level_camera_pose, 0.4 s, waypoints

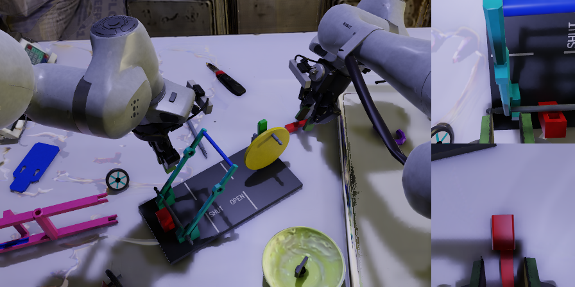R 144 828 722, -47 86 -19, -35 2 94, 34. L -166 709 530, 4 100 2, 52 -1 -85, 23. Camera 846, -7 78 63, 100 9 0
R536707430453586481465502594034 L459677382504600502552499415023

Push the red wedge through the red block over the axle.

R536707431453586482466501594000 L458677382503600502552500415023
